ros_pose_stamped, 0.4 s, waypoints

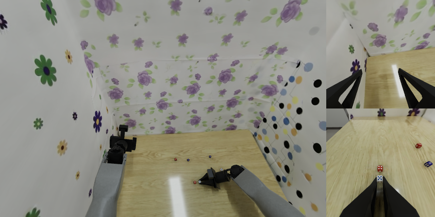R 432 -161 13, -5 84 -54, 100 5 -1, 14. L 605 275 209, 79 6 -60, -4 -99 -14, 89. Base. Camera 156 60 930, 69 0 -73, 0 -100 0
right_pose: {position: {x: 0.4324, y: -0.1607, z: 0.0134}, orientation: {x: -0.607, y: -0.633, z: -0.327, w: 0.352}}
right_gripper: {position: 0.0137}
left_pose: {position: {x: 0.6050, y: 0.2747, z: 0.2088}, orientation: {x: -0.895, y: 0.046, z: -0.441, w: 0.054}}
left_gripper: {position: 0.0889}
base: {forward: 0.0000, left: 0.0000, turn_left: 0.000}

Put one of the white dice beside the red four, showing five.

right_pose: {position: {x: 0.4342, y: -0.1606, z: 0.0135}, orientation: {x: -0.606, y: -0.635, z: -0.330, w: 0.348}}
right_gripper: {position: 0.0363}
base: {forward: -0.0002, left: 0.0000, turn_left: 0.000}
